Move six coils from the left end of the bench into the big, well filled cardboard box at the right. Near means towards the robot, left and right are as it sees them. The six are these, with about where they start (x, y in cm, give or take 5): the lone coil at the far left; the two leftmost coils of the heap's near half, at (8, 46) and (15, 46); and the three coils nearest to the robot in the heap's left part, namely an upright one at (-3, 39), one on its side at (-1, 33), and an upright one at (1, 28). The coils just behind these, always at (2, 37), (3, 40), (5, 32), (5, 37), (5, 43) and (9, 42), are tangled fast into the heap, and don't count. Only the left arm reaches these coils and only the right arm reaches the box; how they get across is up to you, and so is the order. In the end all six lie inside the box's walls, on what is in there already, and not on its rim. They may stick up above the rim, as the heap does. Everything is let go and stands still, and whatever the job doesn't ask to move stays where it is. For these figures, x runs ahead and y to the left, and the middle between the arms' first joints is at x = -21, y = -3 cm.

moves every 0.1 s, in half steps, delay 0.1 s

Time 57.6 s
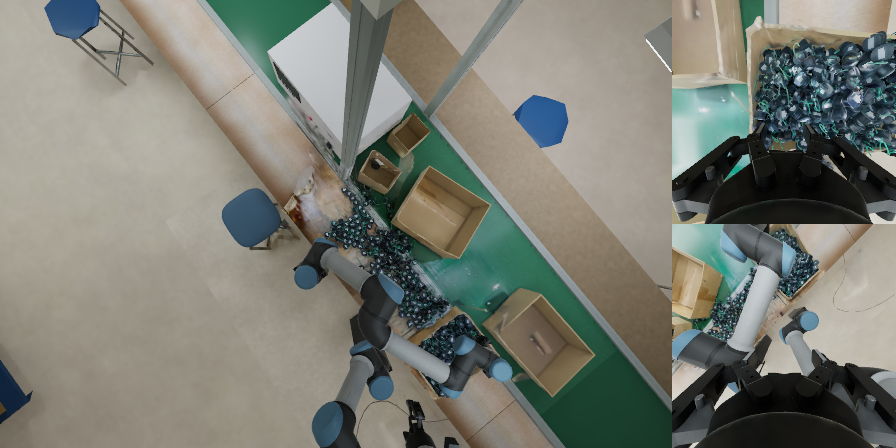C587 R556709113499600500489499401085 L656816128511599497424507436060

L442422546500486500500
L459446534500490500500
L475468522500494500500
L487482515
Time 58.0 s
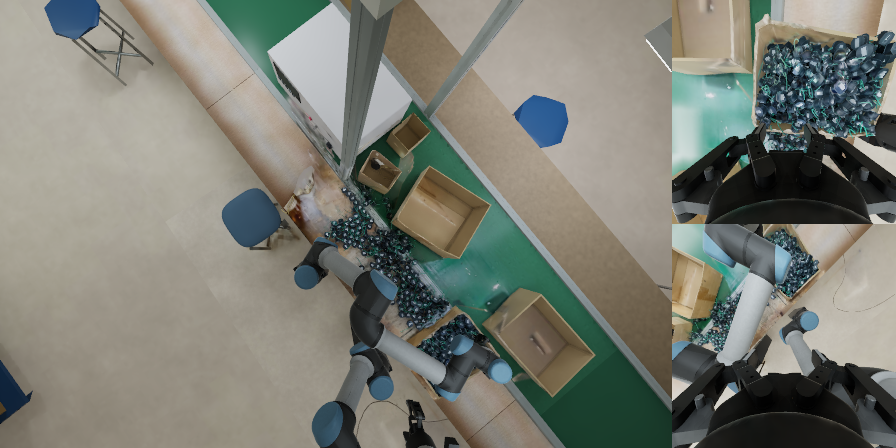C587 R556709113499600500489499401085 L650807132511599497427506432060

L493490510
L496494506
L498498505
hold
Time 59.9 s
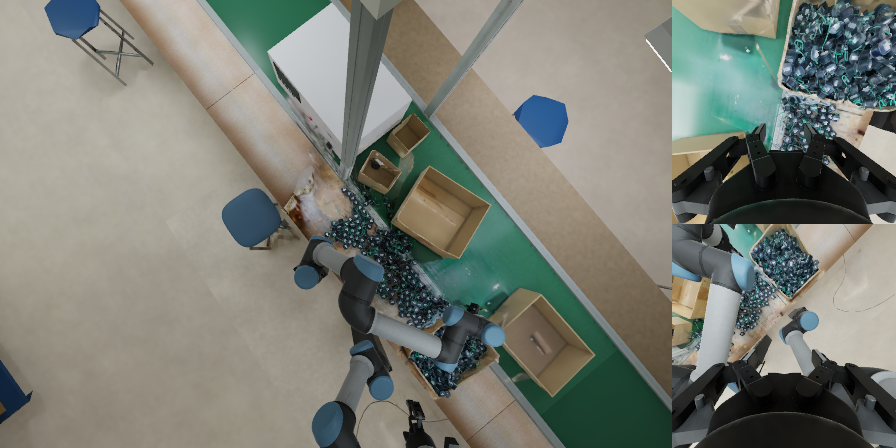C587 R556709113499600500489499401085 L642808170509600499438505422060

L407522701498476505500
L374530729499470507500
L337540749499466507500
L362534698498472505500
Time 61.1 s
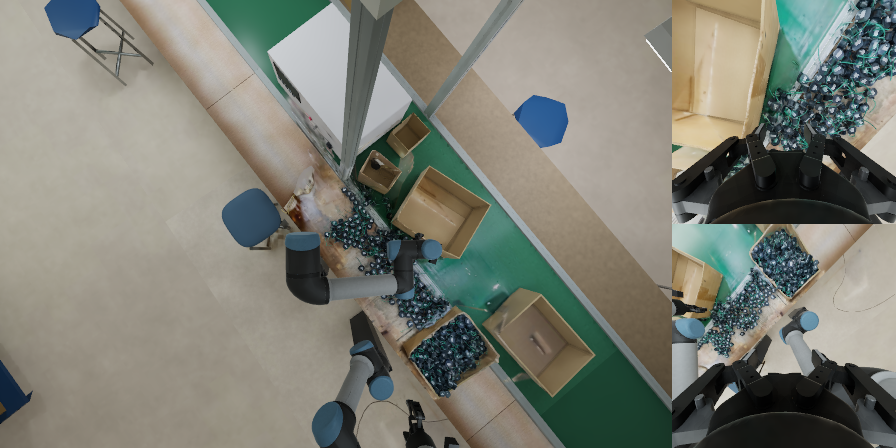C587 R556709113499600500489499401085 L584823242501600499471500404060

L244586609496466506500
L287572582496472506500
L257588574496468506500
L238600556494466507500
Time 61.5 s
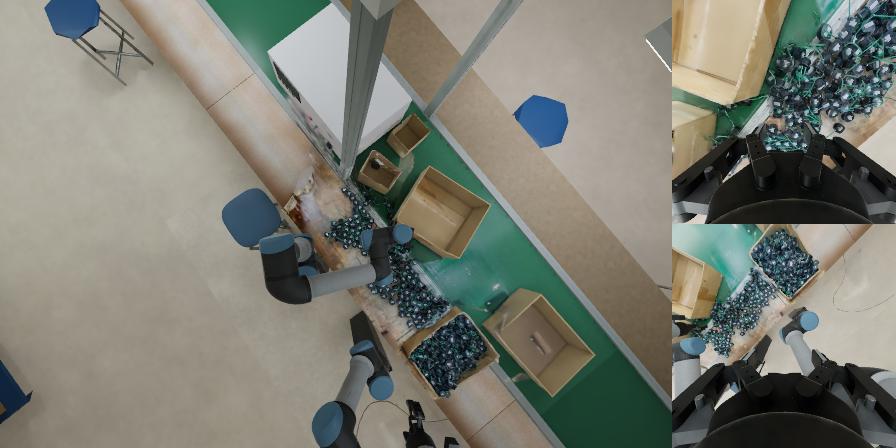C587 R556709113499600500489499401085 L558832254499600498483498401060

L291582539495472504500
L274592524495470504500
L269598509495468504500
L259608494494468505500
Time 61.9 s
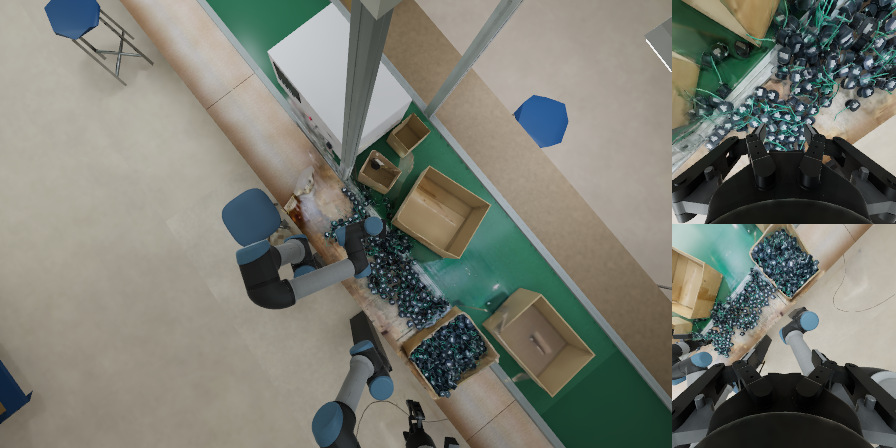C587 R556709113499600500489499401085 L530843259497600496496496400060

L311586490495474504500
L321586479495476502500
L339582470495478502500
L351578467495480502500
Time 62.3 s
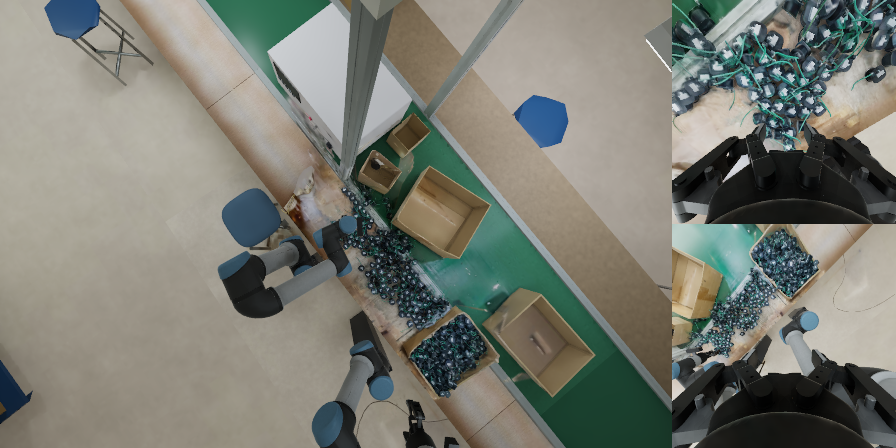C587 R556709113499600500489499401085 L506854258496600494507494400060

L370570467496482502500
L403554472496486502500
L438536480498490501500
L463522486
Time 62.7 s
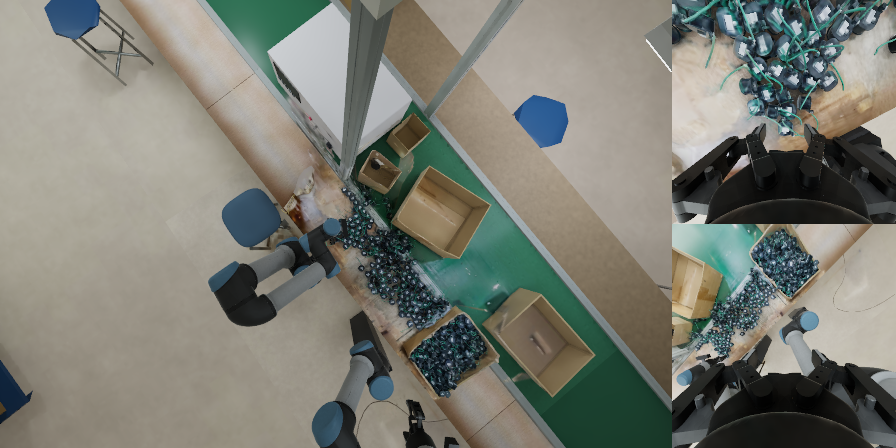C587 R556709113499600500489499401085 L491862254496600492515493401060

L481512493
L491506495
L497502497
hold
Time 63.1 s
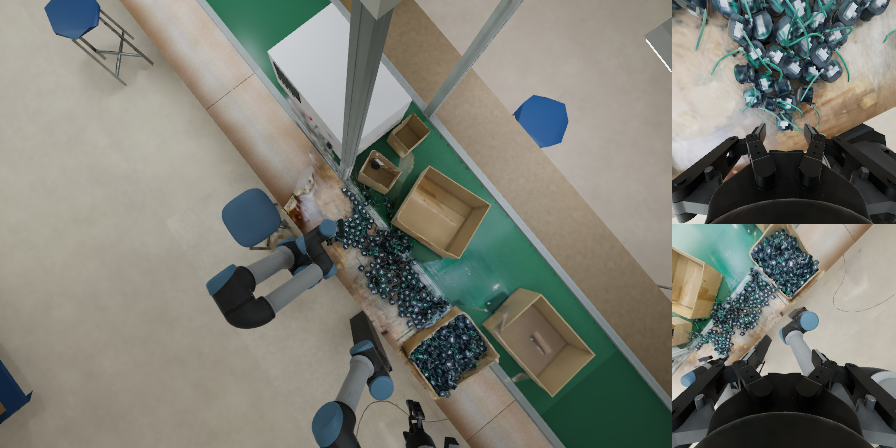C587 R556709113499600500489499401085 L489863253496600492516493402060

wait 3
L500512500
L500538500
L497562499
L497568497
L497554497
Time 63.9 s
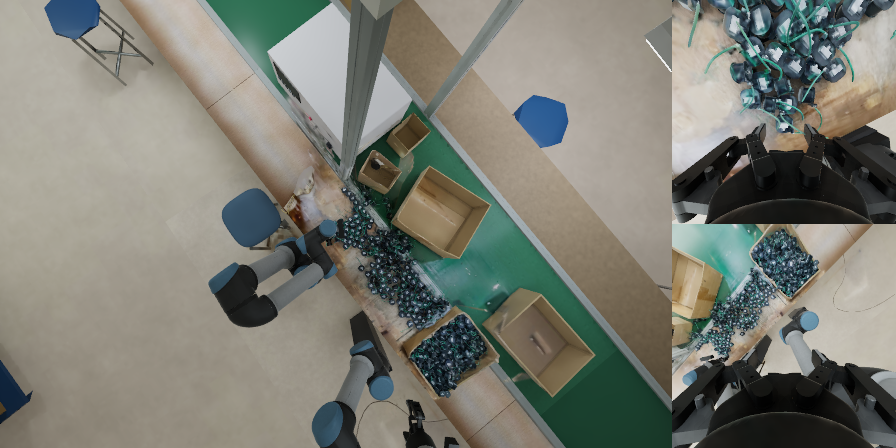C587 R556709113499600500489499401085 L489868253496600492516492402060

L497536497
L499520498
L500510500
L500504500
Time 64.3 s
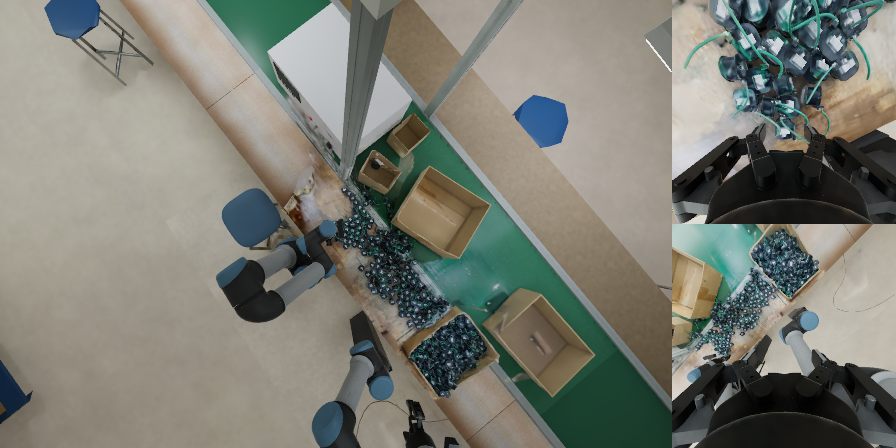C587 R556709113499600500489499401085 L488872253496600492516492402060

hold
hold
hold
hold
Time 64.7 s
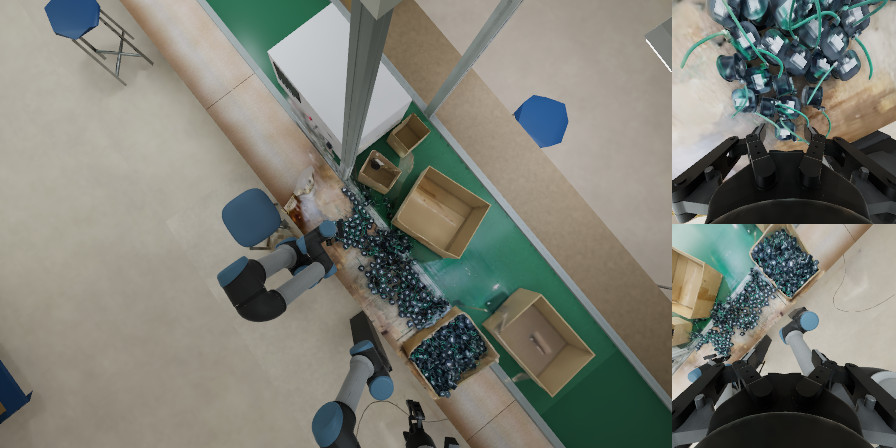C587 R556709113499600500489499401085 L488872253496600492516492402060

L500498500500502500460
L500498500500502500460
L501498502500502500460
hold
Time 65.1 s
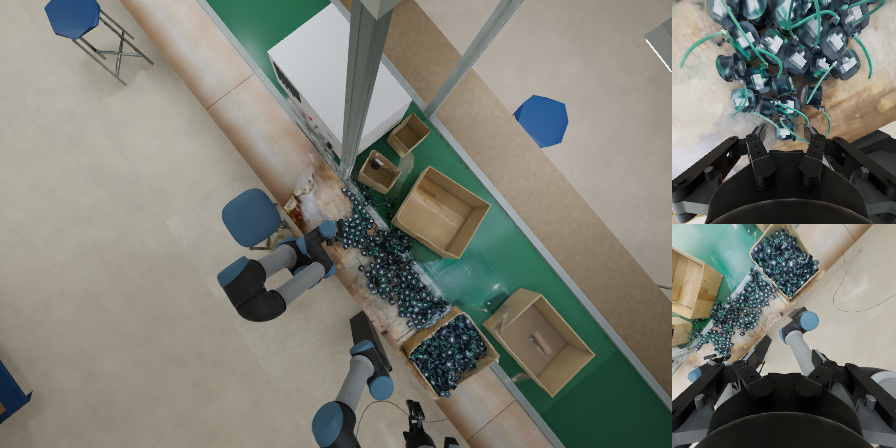C587 R556709113499600500489499401085 L488872253496600492516492402048

L501498502500500500460
L501498502500500500466
L501498502500498500469
L501498502500498500469
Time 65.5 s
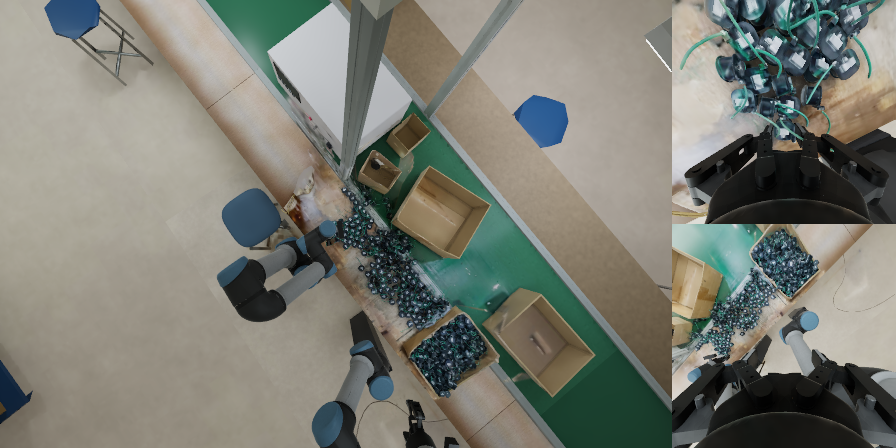C587 R556709113499600500489499401085 L488872253496600491515492401031

L501484502500498500469
L498470501
L495438502
L493410503
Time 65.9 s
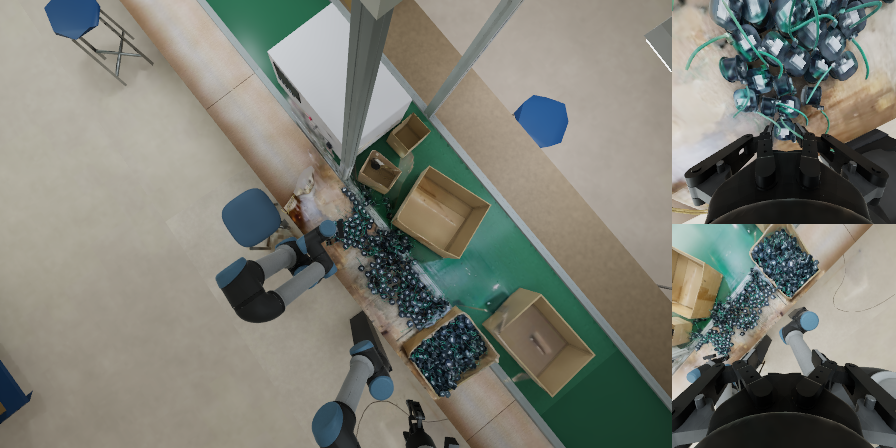C587 R556709113499600500489499401085 L488870253496600491516492402031

L511380486500506500490
L530356469500514500490
L557352443500520500490
L579354422500522500490
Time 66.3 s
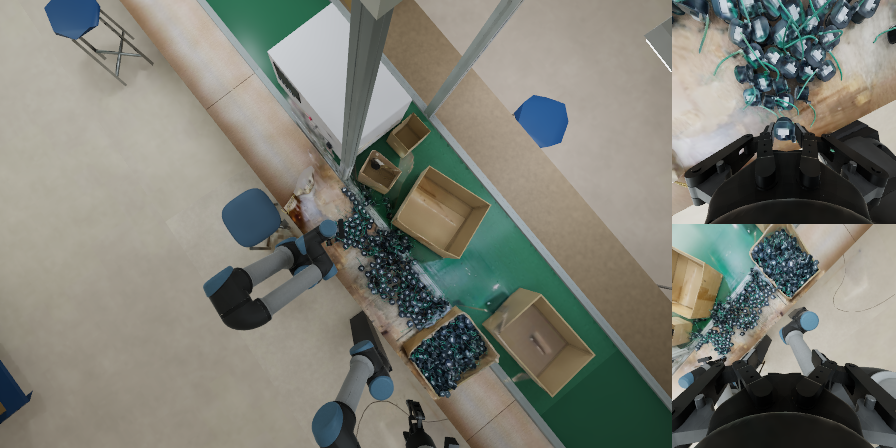C587 R556709113499600500489500401085 L490855251496600492513492401031

L566392432500518500490
L576402421500518500490
L585406413500520500490
L600402401500522500490
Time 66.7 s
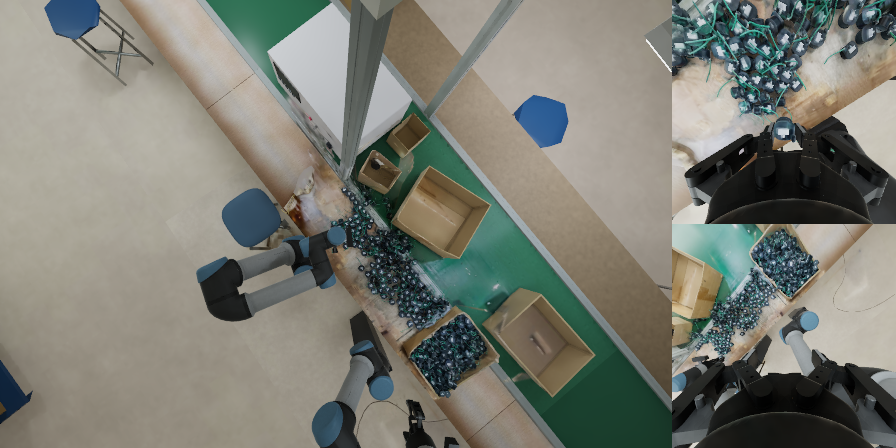C587 R556709113499600500489500401085 L500841243495600492505492400031

L611396392500524500490
L586420414500520500490
L589418411499520498490
L592416407500520500490
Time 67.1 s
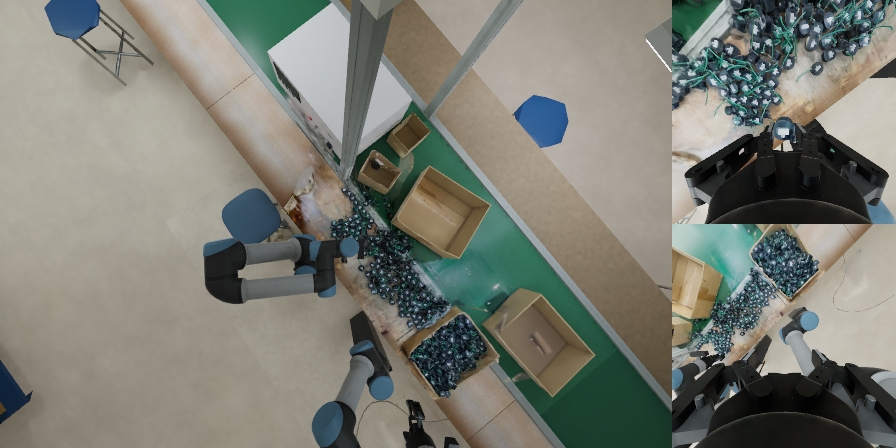C587 R556709113499600500489500401085 L512830231494600493496493400031

L574434426500516500490
L555454446500512500490
L531474466500508500490
L516488482
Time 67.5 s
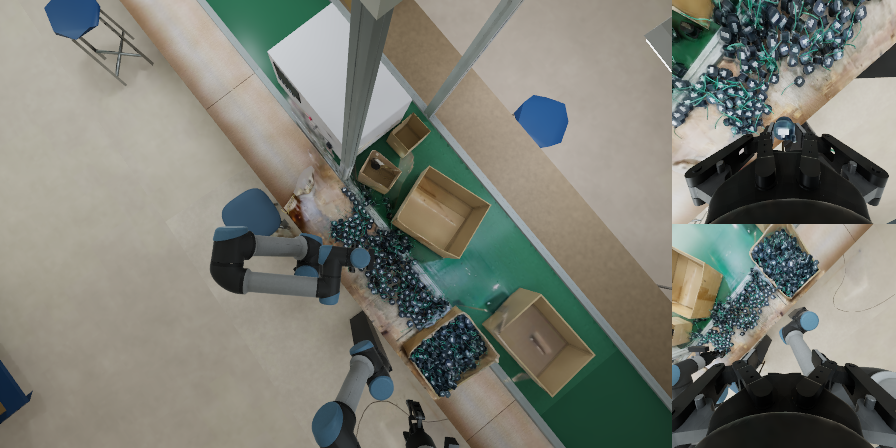C587 R556709113499600500489500401085 L520822223494600493489493401031

L507496490
L504500494
hold
hold
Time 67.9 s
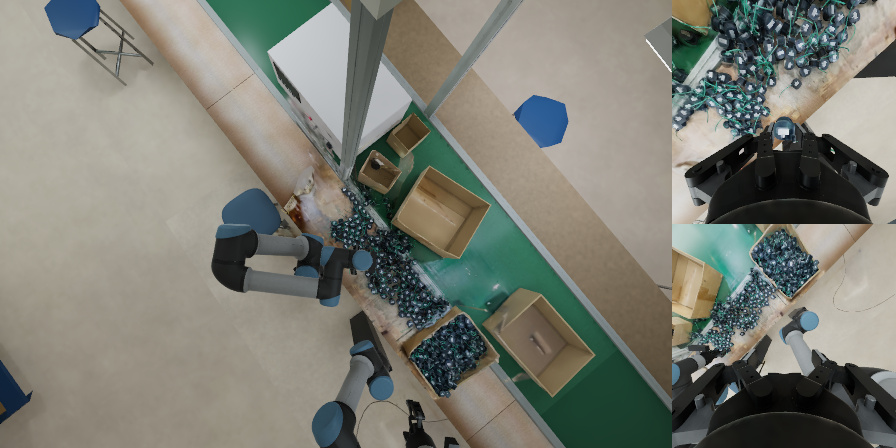C587 R556709113499600500489500401085 L521822222494600493488493401031

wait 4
L504496500
L523484496500502500490
L550466488499506498490
L587444478500512496490
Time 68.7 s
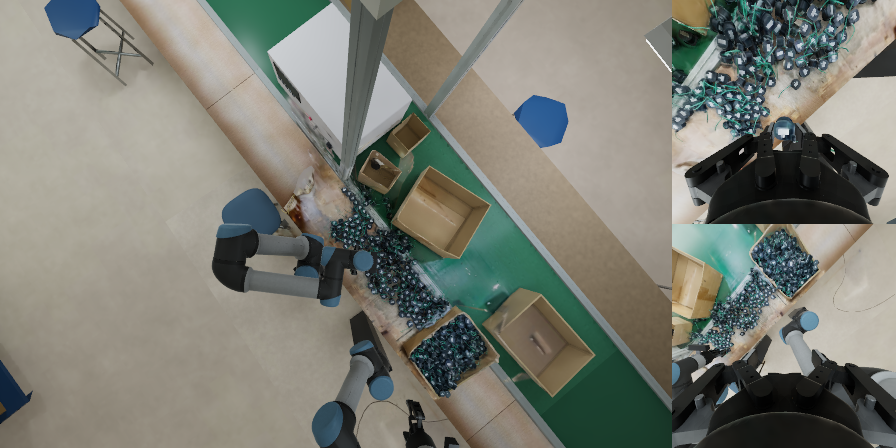C587 R556709113499600500489500401085 L522821222494600493488493401031

L628424463501518493490
L667408446502524490490
L707398427501528488490
L742394404503532488490
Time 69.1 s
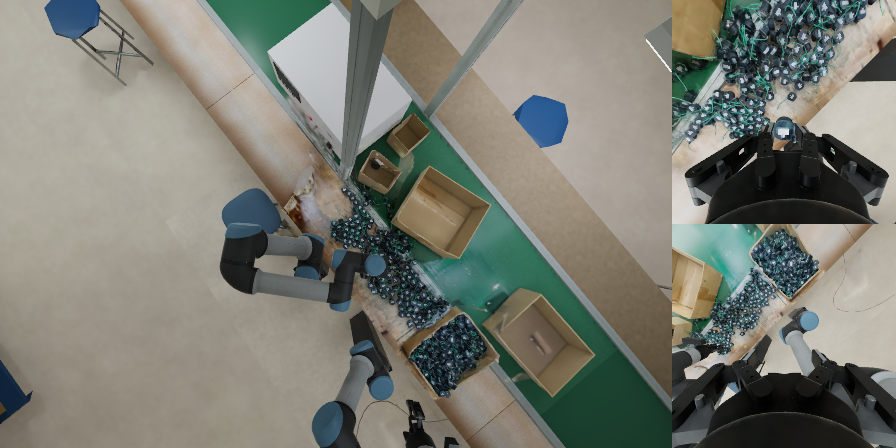C587 R556709113499600500489500401085 L538812217496600494480493402031

L697418421502526490490
L719424402501528488490
L739434379501532488490
L693450398502526490490
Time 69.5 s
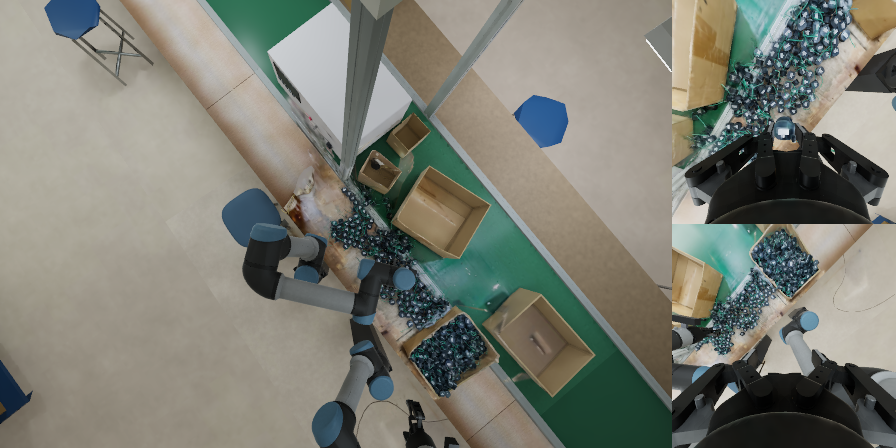C587 R556709113499600500489500401085 L564801206500600495468495405031

L725458371501530488490
L749472342500532487490
L701482368501526488490
L727496337501530488490
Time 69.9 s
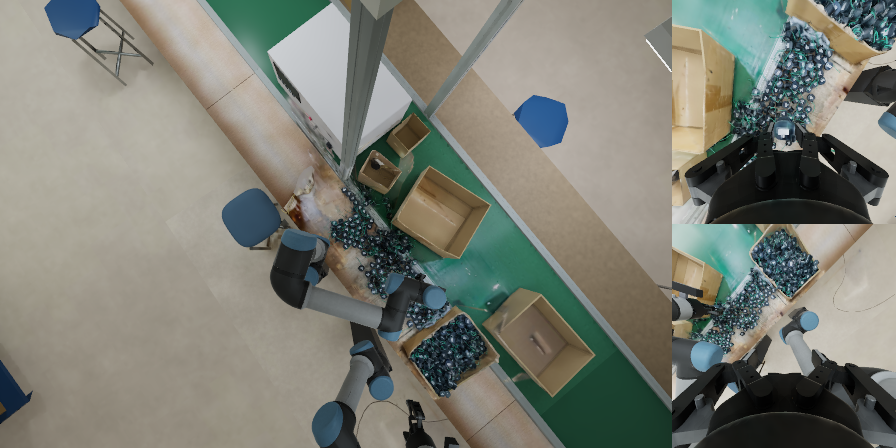C587 R556709113499600500489500401085 L592796190504600495457497410031

L665502376502522490490
L692518342501528488490
L711538309501532488490
L673536339501526488490
